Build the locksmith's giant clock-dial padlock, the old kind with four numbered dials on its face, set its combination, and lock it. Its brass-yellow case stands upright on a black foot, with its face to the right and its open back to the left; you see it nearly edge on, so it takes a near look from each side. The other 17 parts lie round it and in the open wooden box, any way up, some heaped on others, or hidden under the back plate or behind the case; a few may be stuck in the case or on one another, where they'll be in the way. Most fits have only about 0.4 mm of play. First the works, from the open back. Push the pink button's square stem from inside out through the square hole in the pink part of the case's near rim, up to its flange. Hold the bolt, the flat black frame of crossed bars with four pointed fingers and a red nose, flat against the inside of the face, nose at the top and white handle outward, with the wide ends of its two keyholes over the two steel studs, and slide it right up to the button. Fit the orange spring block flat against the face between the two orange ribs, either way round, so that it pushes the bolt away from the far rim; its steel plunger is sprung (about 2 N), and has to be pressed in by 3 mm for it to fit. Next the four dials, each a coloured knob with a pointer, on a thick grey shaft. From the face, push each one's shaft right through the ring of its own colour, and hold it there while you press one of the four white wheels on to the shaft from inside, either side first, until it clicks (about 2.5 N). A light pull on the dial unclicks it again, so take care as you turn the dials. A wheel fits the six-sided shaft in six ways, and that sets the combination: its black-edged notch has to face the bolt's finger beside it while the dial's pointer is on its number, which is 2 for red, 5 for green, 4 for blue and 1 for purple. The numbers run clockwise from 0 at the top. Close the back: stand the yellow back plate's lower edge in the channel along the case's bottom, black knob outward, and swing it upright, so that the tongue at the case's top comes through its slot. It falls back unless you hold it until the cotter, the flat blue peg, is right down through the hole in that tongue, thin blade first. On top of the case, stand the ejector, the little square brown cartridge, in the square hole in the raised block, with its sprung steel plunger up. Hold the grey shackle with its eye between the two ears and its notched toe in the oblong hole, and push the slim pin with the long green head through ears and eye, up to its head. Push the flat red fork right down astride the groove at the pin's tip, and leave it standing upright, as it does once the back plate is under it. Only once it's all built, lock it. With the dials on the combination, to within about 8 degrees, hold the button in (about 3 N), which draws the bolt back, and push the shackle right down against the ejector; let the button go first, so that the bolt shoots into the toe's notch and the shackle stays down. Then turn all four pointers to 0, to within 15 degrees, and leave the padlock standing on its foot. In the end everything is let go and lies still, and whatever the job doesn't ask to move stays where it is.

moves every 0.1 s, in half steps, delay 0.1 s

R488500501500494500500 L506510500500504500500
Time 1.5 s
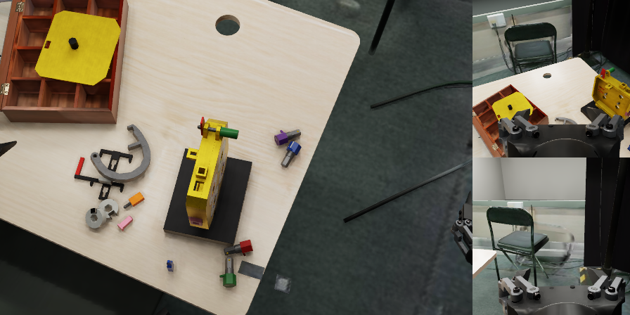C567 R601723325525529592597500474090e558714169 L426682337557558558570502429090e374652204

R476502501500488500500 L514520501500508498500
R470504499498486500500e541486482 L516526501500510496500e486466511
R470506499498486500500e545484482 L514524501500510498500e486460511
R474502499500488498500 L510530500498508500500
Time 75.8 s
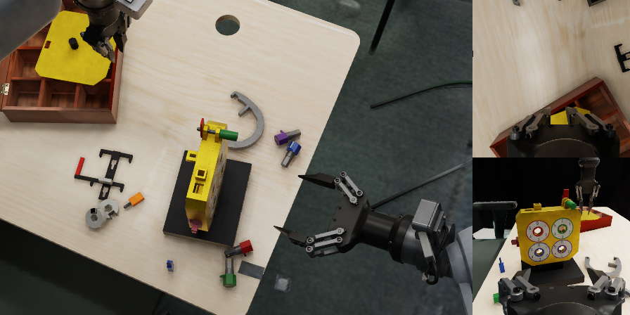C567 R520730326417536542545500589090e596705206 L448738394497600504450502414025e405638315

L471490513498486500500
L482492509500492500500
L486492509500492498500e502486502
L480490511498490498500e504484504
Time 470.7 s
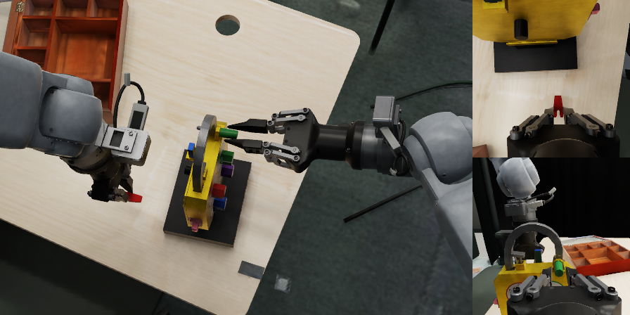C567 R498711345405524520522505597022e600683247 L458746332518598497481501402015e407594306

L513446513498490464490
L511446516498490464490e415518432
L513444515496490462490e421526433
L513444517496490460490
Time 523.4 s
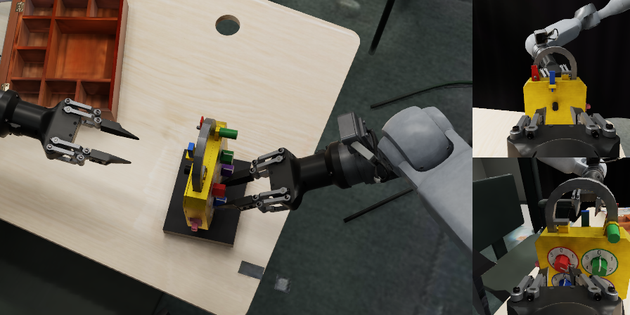C567 R494727326408539489493512599032e600667260 L464717340595520477477497403040e376656280

R500490504
R500490504
R500488502
R500488500e504484506
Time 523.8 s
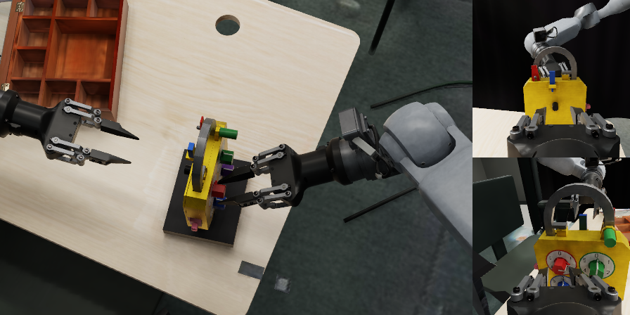C567 R495726327408539489493512599032e600666260 L464717340595520477477497403040e376656280

R500486498e506482504
R502490498
R502490496
R502490494
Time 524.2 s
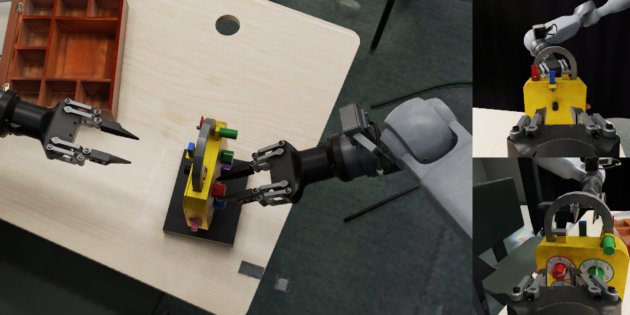C567 R494723327408538489493512599032e601664261 L464717340595520477477497403040e376656280

R500490494
R500492492
R500492492
R500494492
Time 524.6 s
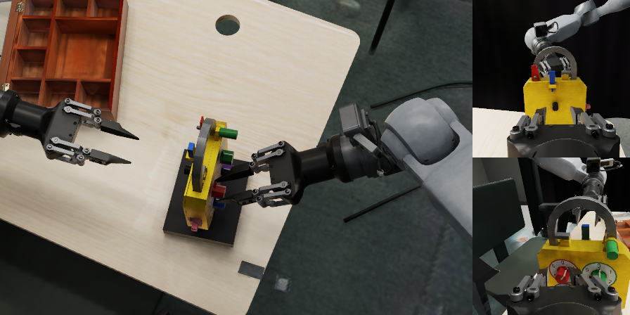C567 R494721326408539489493512599032e602663260 L464717340595520477477497403040e376656280

R500494492
R500496492
R500498494
hold
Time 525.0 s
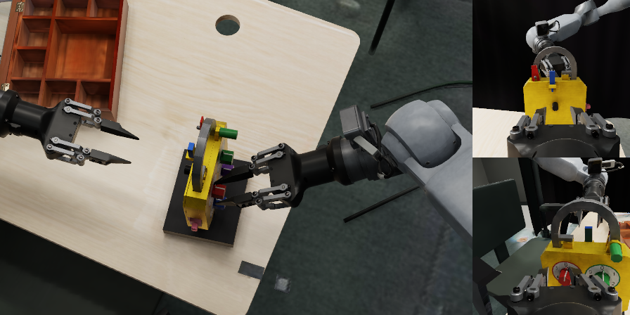C567 R494720325408538489493512599032e603662259 L464717340595520477477497403040e376656280

hold
hold
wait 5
R504500504
R506498508
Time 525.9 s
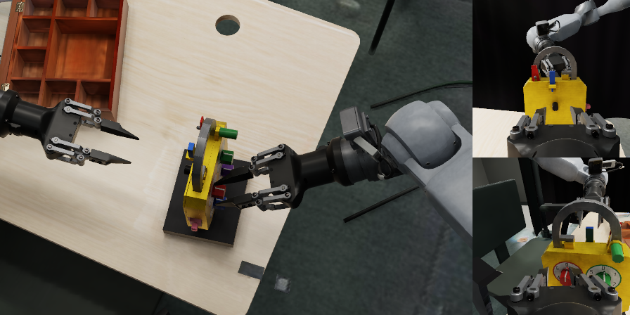C567 R494720324408539489493512599032e604662259 L464717340595520477477497403040e376656280

R508498508
R506496504
R518496499
R532498497
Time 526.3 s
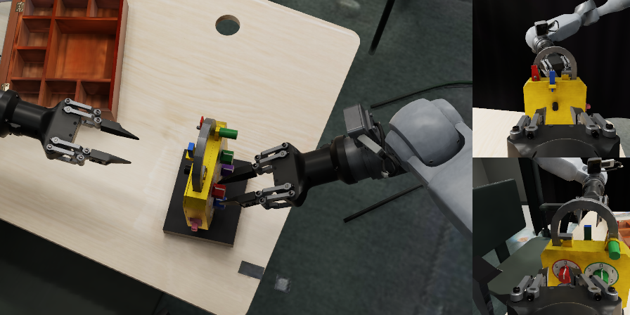C567 R496720325408539489493512599032e604662259 L464717340595520477477497403040e376656280

R538504504
R535510510500502502500
R541522524500504502500
R543530530500506502500e488504509
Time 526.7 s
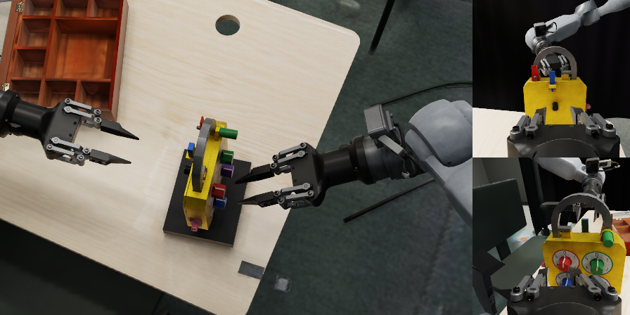C567 R503722326408538489493512599032e605662258 L464717340595520477477497403040e376656280

R533526531
R527524523498502500500
R521520523
R519520519500504502500
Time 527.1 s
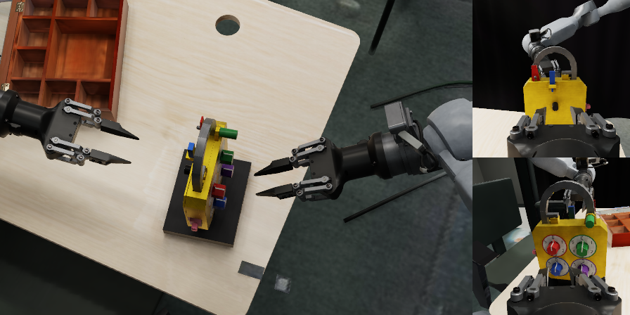C567 R510726331408537491496513599032e603663259 L464717340595520477477497403040e376656280

R515514517
R510508510
R506506510e492492510
R506506510e492490510
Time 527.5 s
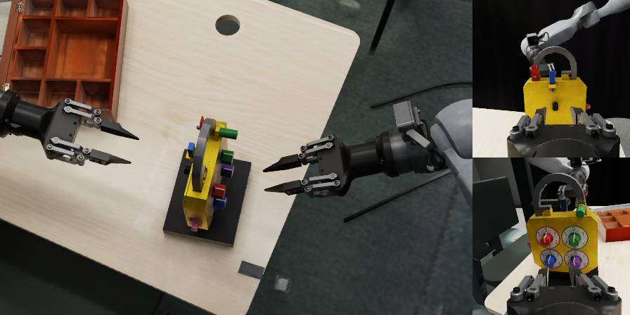C567 R513729333407536493497513599032e601665260 L464717340595520477477497403040e376656280

R508510508
R510508510
R508508510500502500500
R504506506
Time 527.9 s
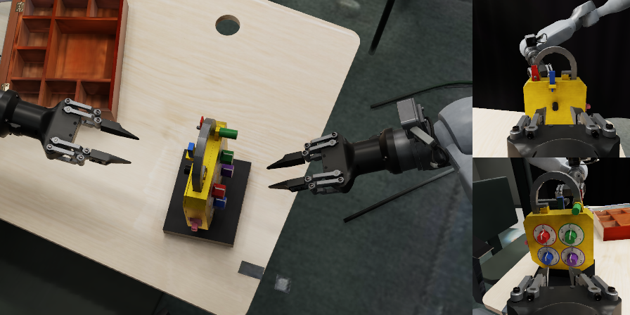C567 R514730335407536493497513599032e600664262 L464717340595520477477497403040e376656280

R500504502
hold
hold
hold
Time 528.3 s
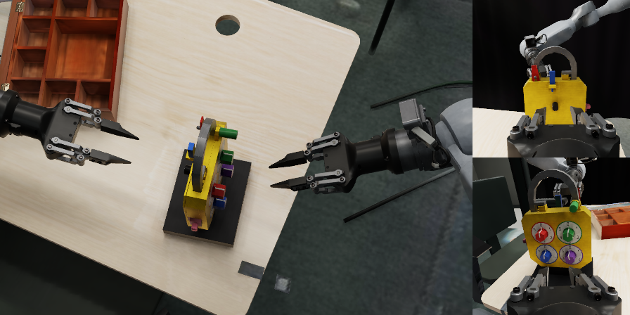C567 R515731335407536493498513599032e599664262 L464717340595520477477497403040e376656280

hold
hold
hold
hold
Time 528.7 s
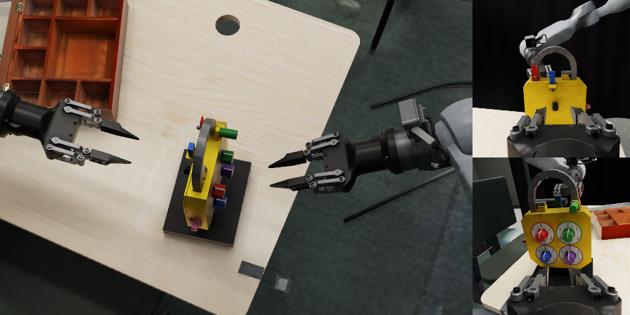C567 R515731336407536494498513599032e599664262 L464717340595520477477497403040e376656280

hold
hold
hold
hold
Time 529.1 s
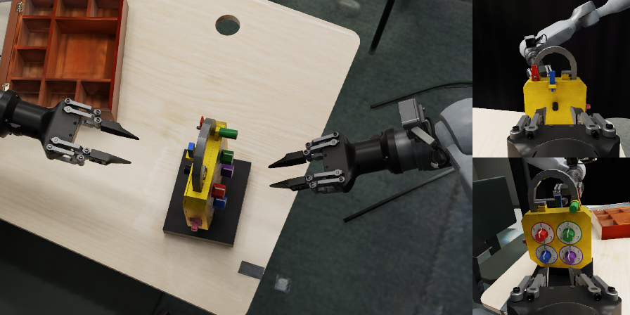C567 R515731336407536493498513599032e599665262 L464717340595520477477497403040e376656280

hold
hold
hold
hold
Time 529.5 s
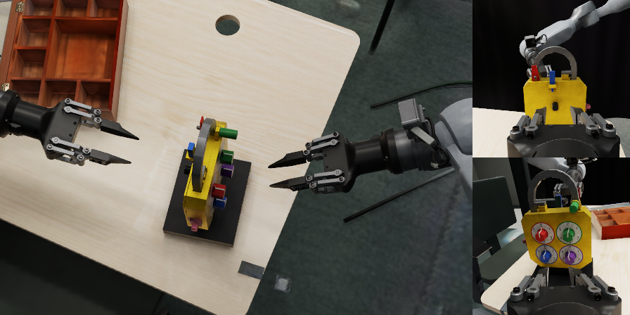C567 R515731336407536493498513599032e599665262 L464717340595520477477497403040e376656280

done
